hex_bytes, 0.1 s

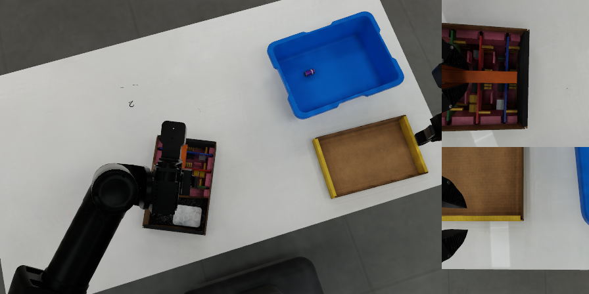R 513 937 252, 0 100 0, 97 0 26, 26. L -100 941 159, 2 97 26, 99 1 -11, 16. Camera 1024, 0 97 24, 100 0 0

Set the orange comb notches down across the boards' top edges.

800800800800800800B617FE7F681D808802802FFF
